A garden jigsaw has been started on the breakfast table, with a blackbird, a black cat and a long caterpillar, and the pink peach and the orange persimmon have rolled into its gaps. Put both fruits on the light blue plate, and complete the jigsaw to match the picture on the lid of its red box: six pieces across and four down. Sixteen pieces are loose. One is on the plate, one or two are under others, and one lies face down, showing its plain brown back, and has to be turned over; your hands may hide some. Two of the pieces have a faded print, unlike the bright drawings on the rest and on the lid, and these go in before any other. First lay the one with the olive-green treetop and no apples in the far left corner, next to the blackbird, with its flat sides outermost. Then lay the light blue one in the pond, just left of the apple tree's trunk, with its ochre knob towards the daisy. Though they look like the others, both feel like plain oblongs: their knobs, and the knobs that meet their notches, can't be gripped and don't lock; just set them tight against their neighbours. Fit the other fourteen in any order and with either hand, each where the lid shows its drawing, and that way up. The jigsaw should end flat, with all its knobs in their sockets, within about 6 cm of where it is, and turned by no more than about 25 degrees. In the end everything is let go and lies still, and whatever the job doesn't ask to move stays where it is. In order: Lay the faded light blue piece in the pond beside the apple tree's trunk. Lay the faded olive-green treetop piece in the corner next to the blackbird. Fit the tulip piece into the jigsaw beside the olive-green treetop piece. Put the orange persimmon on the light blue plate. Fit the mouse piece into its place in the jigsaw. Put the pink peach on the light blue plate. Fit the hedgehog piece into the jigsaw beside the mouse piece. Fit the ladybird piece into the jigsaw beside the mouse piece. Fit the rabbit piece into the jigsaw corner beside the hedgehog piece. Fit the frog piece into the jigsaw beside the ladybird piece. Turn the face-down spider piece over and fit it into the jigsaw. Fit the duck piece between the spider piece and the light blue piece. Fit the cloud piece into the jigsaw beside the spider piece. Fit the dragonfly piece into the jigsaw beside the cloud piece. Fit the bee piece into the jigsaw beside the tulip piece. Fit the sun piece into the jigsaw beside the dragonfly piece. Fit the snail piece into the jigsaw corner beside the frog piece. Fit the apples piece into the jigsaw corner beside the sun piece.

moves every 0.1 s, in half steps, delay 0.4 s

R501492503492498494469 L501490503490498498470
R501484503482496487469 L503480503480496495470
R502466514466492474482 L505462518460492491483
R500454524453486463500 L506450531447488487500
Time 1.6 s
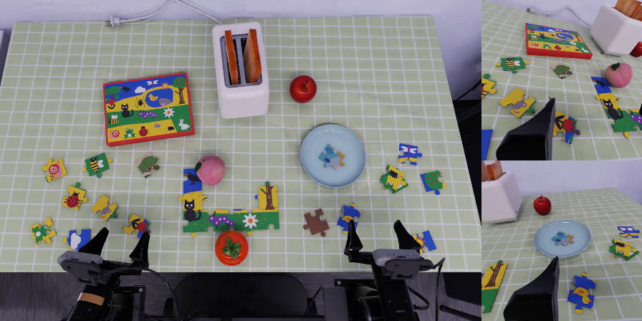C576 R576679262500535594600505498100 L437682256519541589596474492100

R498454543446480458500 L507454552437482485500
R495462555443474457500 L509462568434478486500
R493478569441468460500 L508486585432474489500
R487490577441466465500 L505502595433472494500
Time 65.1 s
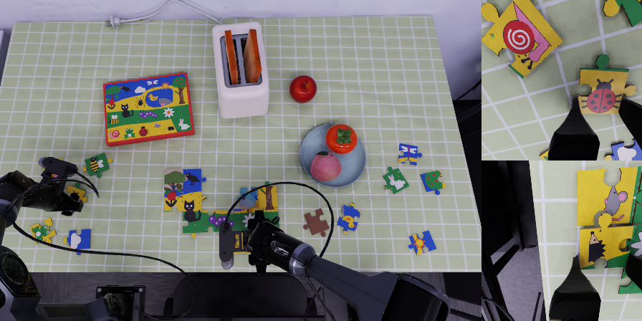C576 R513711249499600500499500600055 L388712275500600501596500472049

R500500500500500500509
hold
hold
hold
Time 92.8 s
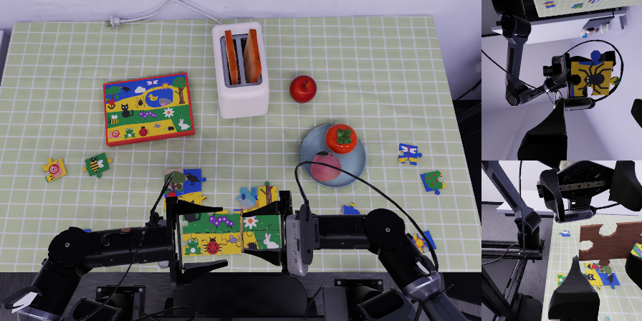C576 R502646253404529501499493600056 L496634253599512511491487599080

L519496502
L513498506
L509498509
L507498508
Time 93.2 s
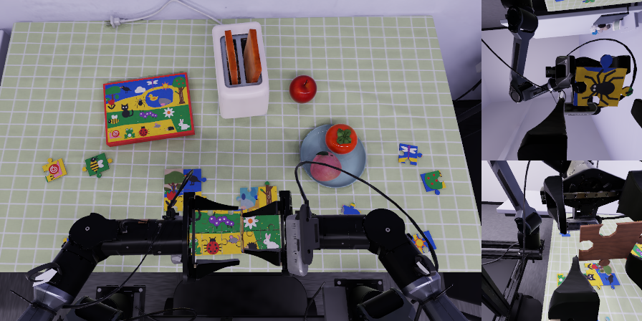C576 R502646253404529501499493600056 L502635253600509503498491600080

L507498508
L507498508
L507498508
L506500505
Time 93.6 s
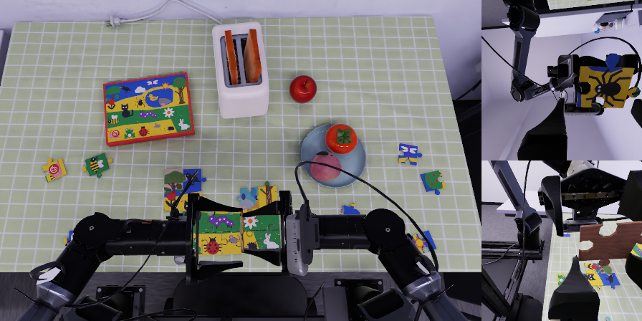C576 R502646253404529501499493600056 L503635252600508502499491600080

L503500503
L501498503
hold
hold
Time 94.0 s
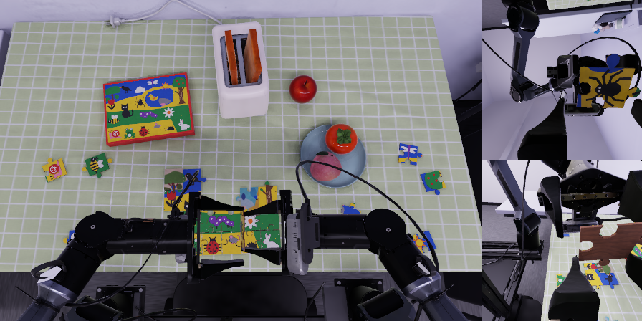C576 R502646254404529502500493600056 L504635253600509502499490600080

hold
L504500500500502509500
L508500501502506516500
L508500501500504515500
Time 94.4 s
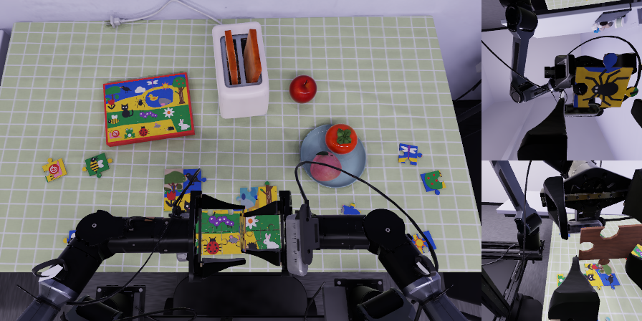C576 R502645253404529501499493600056 L504634254600509502499489599080

L503506499498502510500
L499508497498500505500
L499506497
L499506497
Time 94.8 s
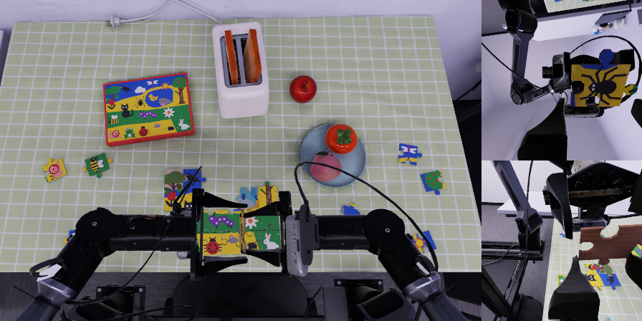C576 R502645253404528501499493600056 L505633254599512501501487599080

L499506497
L499504497
hold
hold
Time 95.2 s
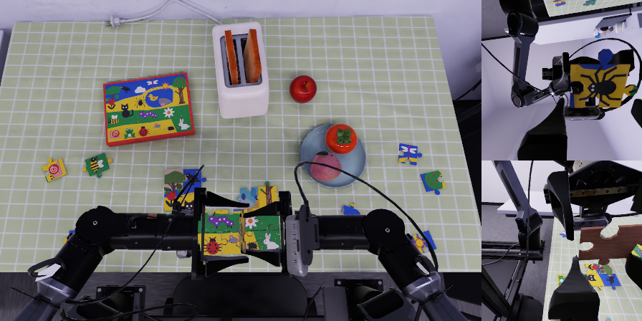C576 R502645253404528501499493600056 L505633254599514501501487599080

hold
hold
L498500495
L495502491
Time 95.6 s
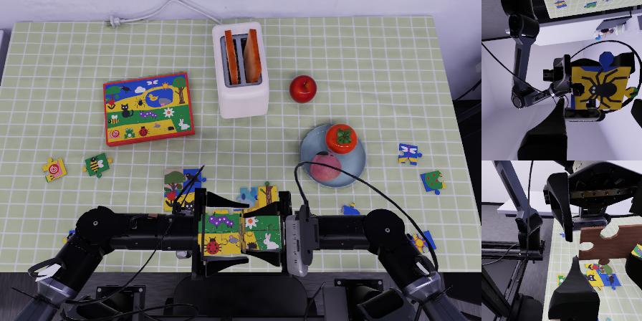C576 R502645253404528501499493600056 L505634254599515500501488599080

L495502491
L496504494
L497504497
L499504497
L499504497
L499502497
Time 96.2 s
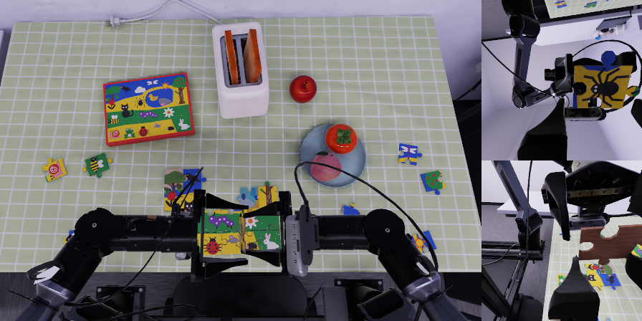C576 R502645253404529501499493600056 L505634253599515501501488599080

hold
hold
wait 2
L500500500500500500470
L500500500500500500470
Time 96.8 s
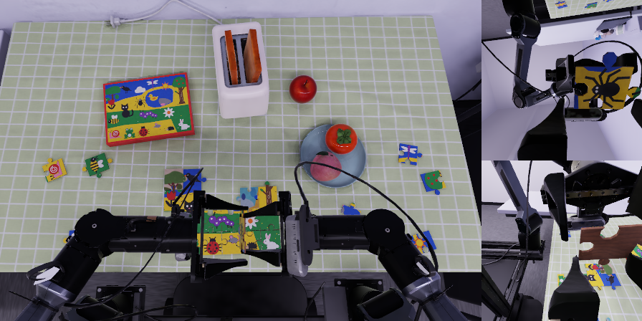C576 R502645253404529501498493600056 L505634253599515501501488599080

L500500500500500500483
L500500500500500500494
L500500500500500500494
L500500500500500500494
L500500500500500500504
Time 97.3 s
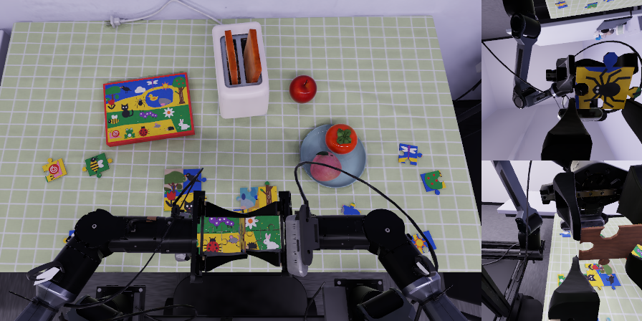C576 R502646253404529501499493600056 L505634253599516500501488599056

hold
hold
hold
R500500500500500500517
R500500500500500500517
R500500500500500500511
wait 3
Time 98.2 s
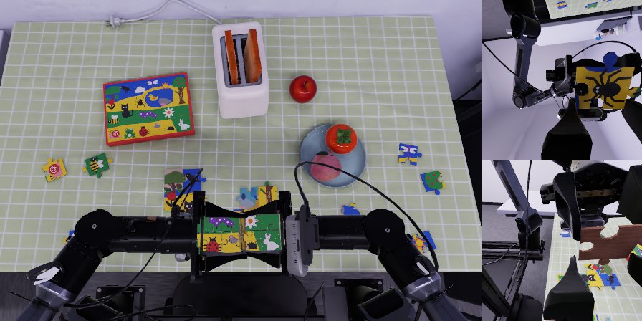C576 R502646253404529501499493600066 L505634253599516500501488599056

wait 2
R509496500
R520494500
R535488500501504498500
R545484498503510499500
R543506502492512490500 L502518501514506508500
R536530508478514481500 L502536501526510514500
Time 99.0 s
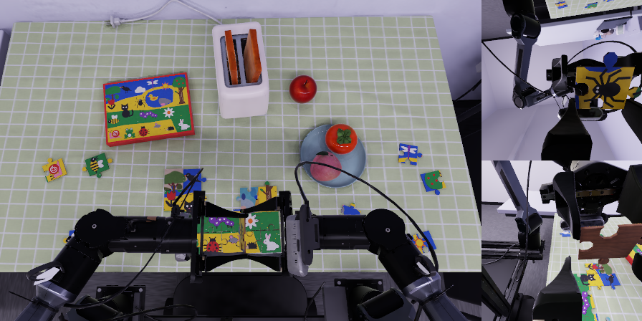C576 R502646253404529501499493600072 L505634253599515500501488599056

R548568520456522467500 L503572503555524529500
R565594527441532456500 L502600510576536541500
R583606531432544447500 L496614514589548547500
R593610533429550444500 L488616517593556547500
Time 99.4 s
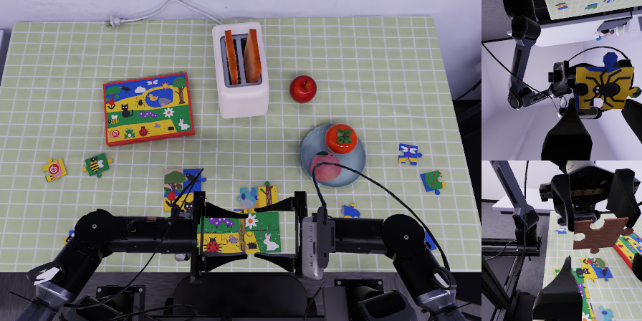C576 R509645253405532505503493600072 L505635253598517500503486599056

R606602533433558443500 L478614519592564544500
R616594535438564443500 L472614523590570543500
R626584533444570444500 L467608529587576541500
R633578532449574444500 L463604534583582540500
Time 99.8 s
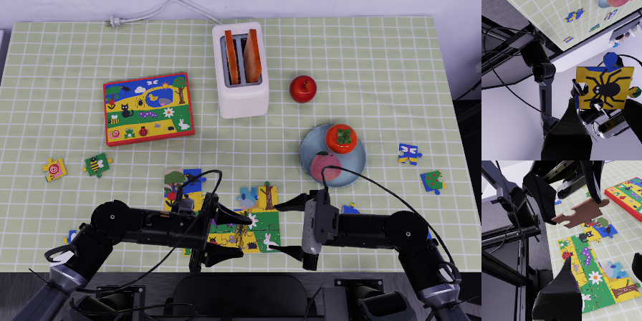C576 R519659257417556507522520596072 L504651253591540491529453584056

R641568529455578444500 L457600537579588538500
R649560526459582444500 L453596540576592537500
R655548522467584443500 L451590546569598536500
R657538516472586441500 L447584553568602535500
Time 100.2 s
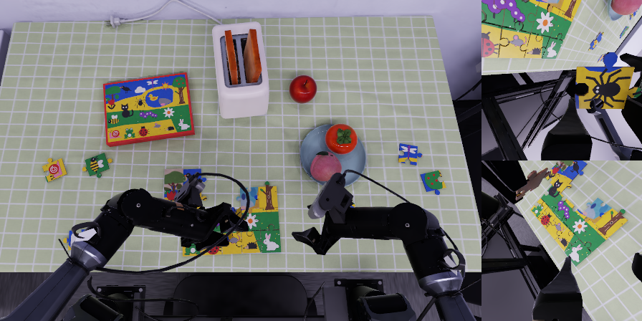C576 R537675261442581506560538571072 L500669255573566483567435537056

R639526513481576450500 L447576559561606534500
R620516511488566455500 L448572562557610535500
R587516511494546469500 L450566567552614537500
R562520513499532478500 L450560572547616537500
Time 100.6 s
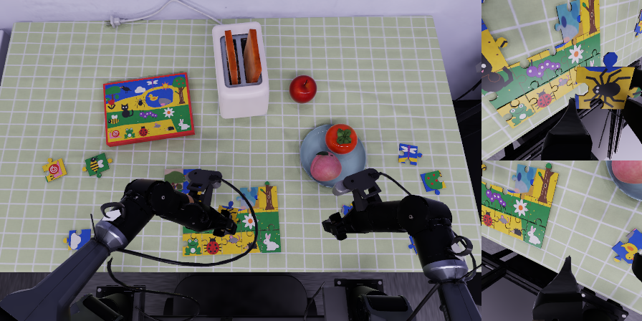C576 R560686263472596503592526529072 L492685260548586481582449473056

R537524515503518488500 L459548567538604533500
R518528513503510493500 L467538562530590527500
R509524509502506496500 L480532548520564520500
R507520510503504497500 L490532537514544513500
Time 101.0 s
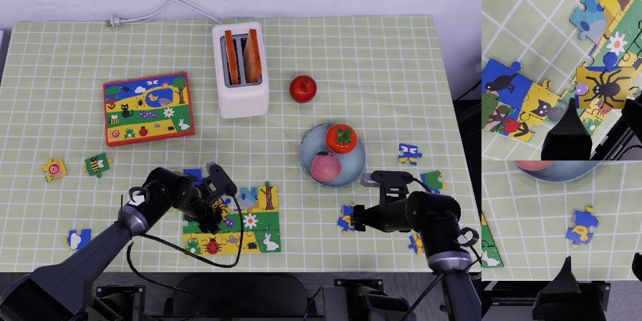C576 R577690263495600498600505495072 L483697268520597488554479418056

R505512509 L498532523510524507500
R505508509 L502530516505512502500
R505506509 L500526509504506502500
R505504509 L498524504
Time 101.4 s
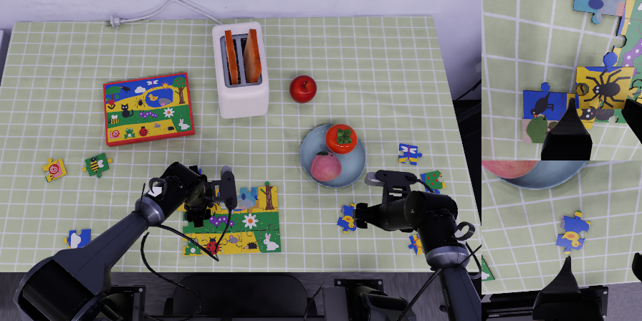C576 R580693264498600499600502490072 L478703275502600496512496401056

R506504507 L497516501
R504504506 L499512502
R504504506 L499508502
R503502503 L497508501
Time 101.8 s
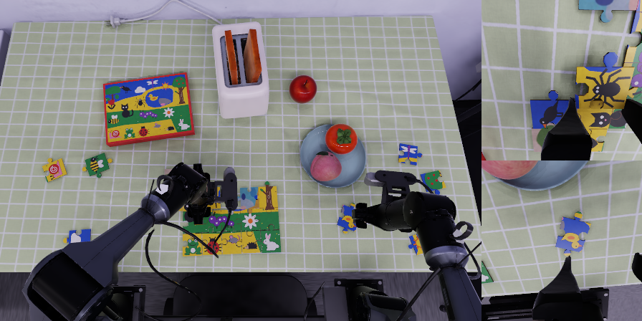C576 R580694264498600499599502490072 L478707277501600500506500400056

L497508501
L497508501
L497506501
hold
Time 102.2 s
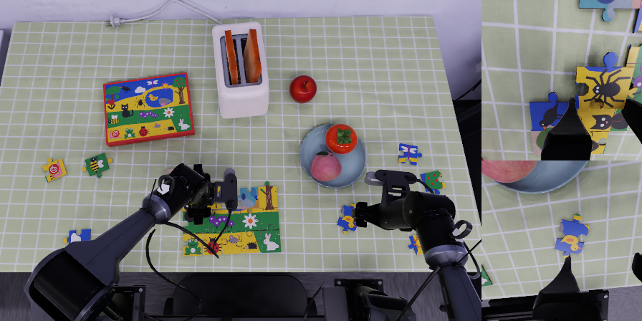C576 R581694265499600500599501490072 L478708277501600500505500400056

hold
hold
hold
L500502500
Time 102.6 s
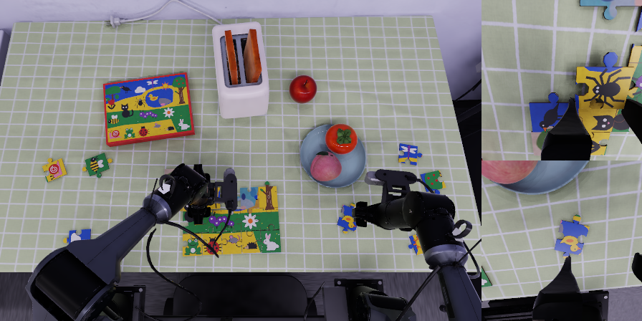C576 R581694265499600500599501489072 L478709278500600500505500400056

L500506500
L501506498
L501506498
L503504499
L502504501
hold
L500502500
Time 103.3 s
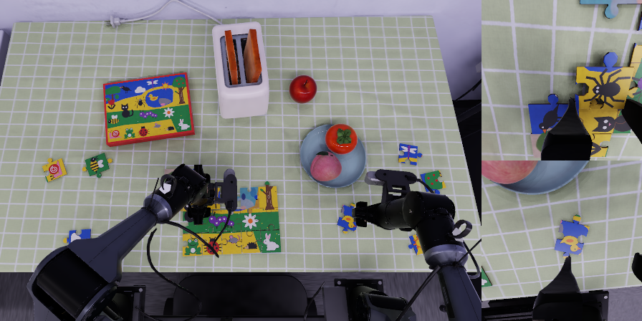C576 R581694265499600500599501489072 L477709277500600500504500400056

hold
hold
hold
hold
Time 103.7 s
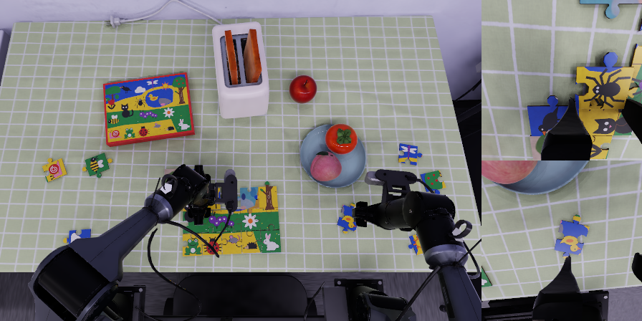C576 R581694265499600500599501489072 L478710277500600500504500400056

hold
hold
L500500500500498500514
L502500501500500500509
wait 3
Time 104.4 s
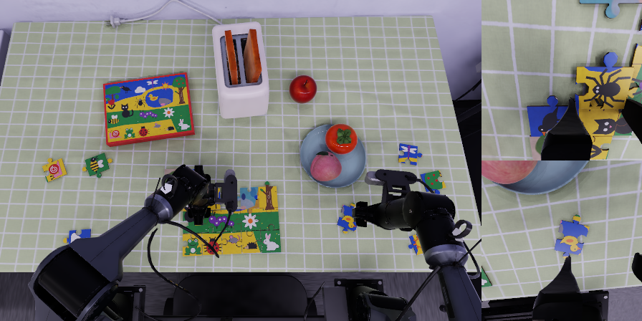C576 R581694265499600500599501489072 L478710277500600500504500400058

hold
hold
hold
hold
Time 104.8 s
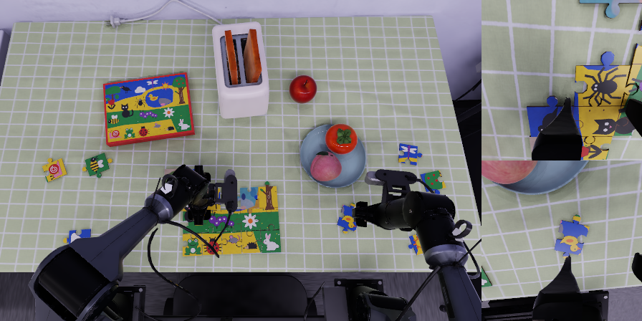C576 R581694265499600500599501489072 L478710277500600500504500400066

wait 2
R496504500500516500500 L495482498500498500510
R490508502499530502500 L489466495500496500510
R483516503501560503500 L461460484498486499506
R477522507502582505500 L433462474496478500500
R472524509501598507500 L392476458491462500500
R467526509501602507500 L365490443487450501500
R465526508500604509500 L354496434485438500500
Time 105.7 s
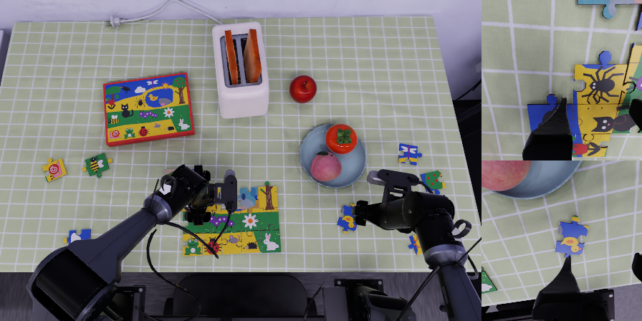C576 R581695265499600500598501478072 L477708277500600500504500400075

R465526508500604509500 L353498431487432501500
R465526508500604511500 L355498432486422502500
R465526508500604511500 L355498432487416505500
R465524508498606510500 L356498430486404507500
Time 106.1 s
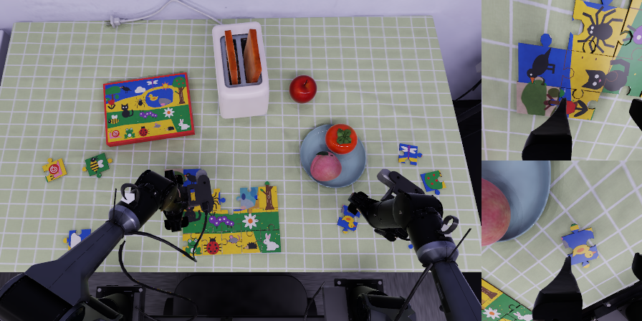C576 R578699266498600501574502433072 L460704272500600497523497403075

R467522509495606511500 L356498430485398509500
R471514506496592509500 L354498429485390513500
R474506504496578509500 L355498428486386516500
R479506502497554507500 L376498435489400515500
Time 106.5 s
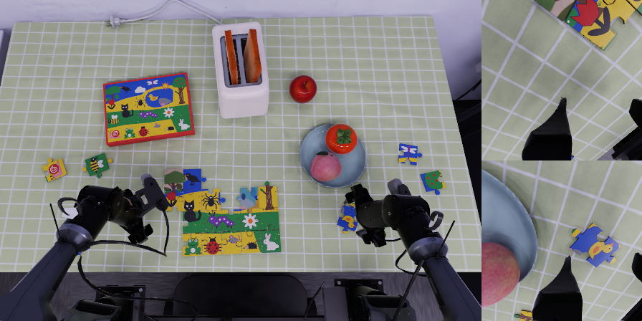C576 R574703267495600503525504403072 L435704262501600491562493422075

R484510502498538505500 L397500442490414513500
R487514501498520504500 L429508457490440508500
R489516500498512504500 L451516471491458505500
R492512499 L474518486497476503500
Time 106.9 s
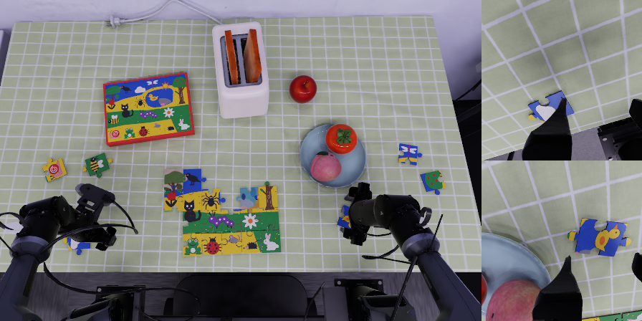C576 R571705268493600504475502403072 L411704253501599485596495472075

R494506499 L483518494498486504500
R494502499 L492512499501492503500
R494502499 L495508496
R494502499 L499504493
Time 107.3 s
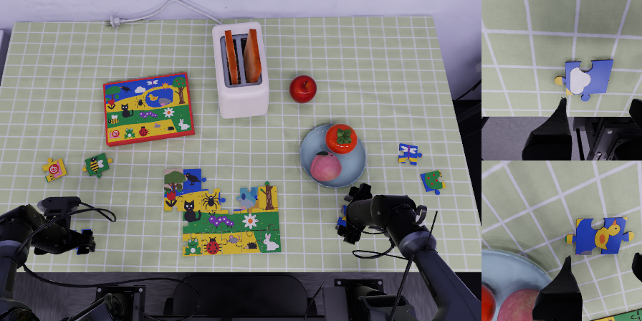C576 R570707268492600504463501407072 L399705246502598480600498504075

R494502499 L501504492
R495502498 L501504492
R496500498 L501504492
L501502494
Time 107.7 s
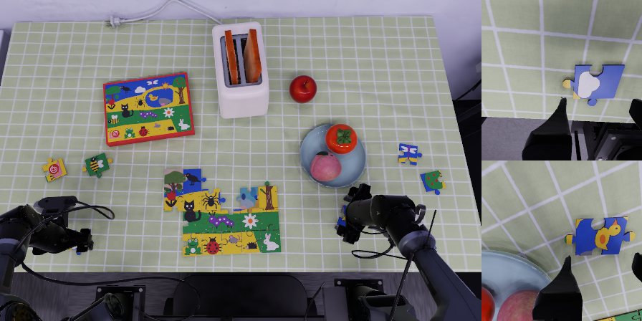C576 R570707268492600504462501407072 L398707247501598482600500507075

L502502496
hold
hold
hold
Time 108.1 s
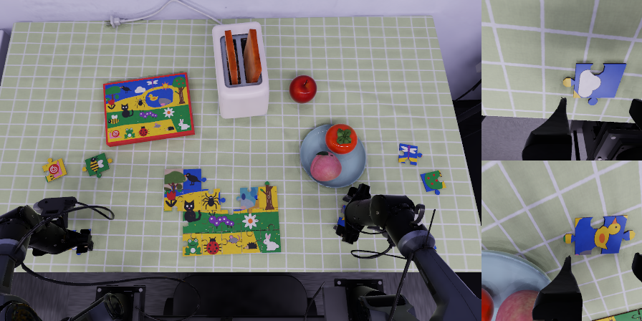C576 R570707268491600504462500407072 L398707247501598481600500508075

hold
R499510502500496500500 L501510498
R500520504 L499520497
R500524504501494498500 L499524497
